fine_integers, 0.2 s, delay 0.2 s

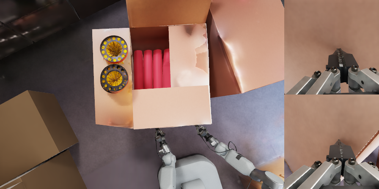R 490 -132 413, 83 41 -37, 53 -79 32, 0. L 548 188 426, 93 9 -36, 24 -88 41, 0. Camera 723 268 1794, 8 -2 -100, -24 -97 0
48957,-13156,41294,-23487,-10033,-17273,0,54764,18781,42560,23443,6561,16434,0

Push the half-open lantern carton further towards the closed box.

48079,-12828,40683,-23413,-10146,-17105,0,53746,18875,41441,23655,6674,16252,0
